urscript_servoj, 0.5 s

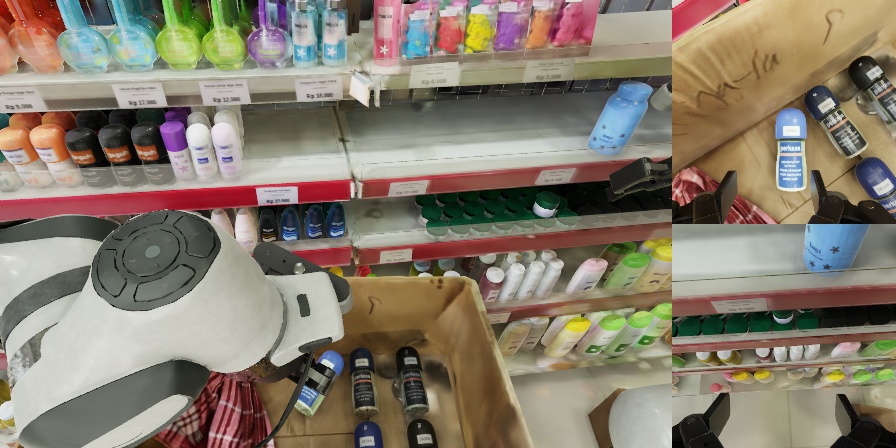R joints -6 -64 -6 -160 -1 123 -11, 341 -539 396, 47 -1 -88, 0 -100 1, 89. L joints -18 -34 -58 -140 -22 132 -27, 134 -3 288, 27 -17 -95, -56 -83 -1, 65. Camera -120 -45 792, 72 -3 -69, -4 -100 0
servoj([-0.1109, -1.1234, -0.1064, -2.7955, -0.0185, 2.1464, -0.1855]) # right
rq_move(2) # right
servoj([-0.3154, -0.6006, -1.0150, -2.4433, -0.3842, 2.3087, -0.4795]) # left
rq_move(71) # left

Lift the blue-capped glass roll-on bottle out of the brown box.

rq_move(0) # right
servoj([-0.2964, -0.5749, -1.0443, -2.4482, -0.3914, 2.3506, -0.4992]) # left
rq_move(72) # left
